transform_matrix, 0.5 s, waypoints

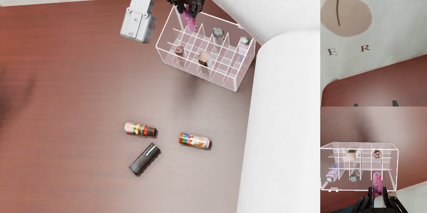R 552 -91 124, 6 -3 -100, 41 91 -1, 20. L 471 325 166, 80 -20 -57, -27 -96 -4, 70. Camera 146 -203 707, 33 23 -92, 8 -97 -22
right matrix: -0.910 0.411 0.056 0.552 0.410 0.911 -0.035 -0.091 -0.065 -0.008 -0.998 0.124; gripper: 0.020
left matrix: 0.539 -0.270 0.798 0.471 -0.186 -0.962 -0.200 0.325 0.822 -0.040 -0.568 0.166; gripper: 0.070

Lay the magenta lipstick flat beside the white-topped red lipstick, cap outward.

right matrix: -0.909 0.412 0.062 0.554 0.411 0.911 -0.033 -0.092 -0.070 -0.005 -0.998 0.168; gripper: 0.014
